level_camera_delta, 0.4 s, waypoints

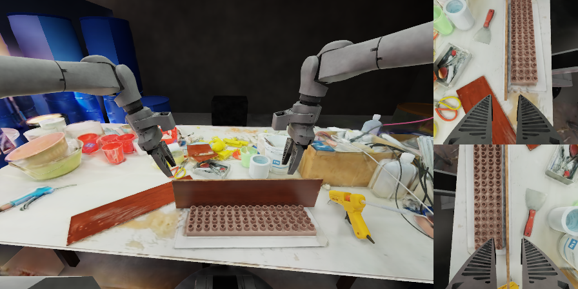R 263 375 549, -8 100 2, 0 -2 100, 53. L -179 379 548, 32 95 3, 1 3 -100, 53. Base. Camera 592, -1 46 89, 100 1 0

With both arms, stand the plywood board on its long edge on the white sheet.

done
